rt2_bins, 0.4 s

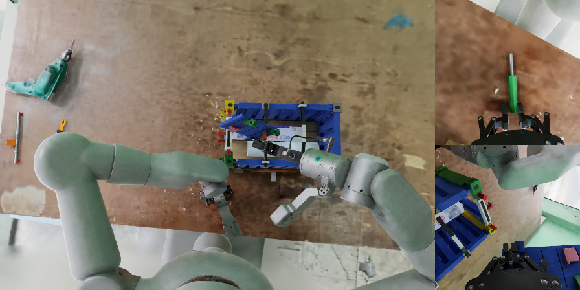R 372 -46 360, 22 69 -69, 2 71 71, 4. L 226 18 13, -21 -15 -97, -56 83 0, 14. Camera 265 32 1150, 12 2 -99, 16 -99 0

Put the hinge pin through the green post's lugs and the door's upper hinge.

0 128 128 128 128 128 128 255 127 128 134 128 128 128 255
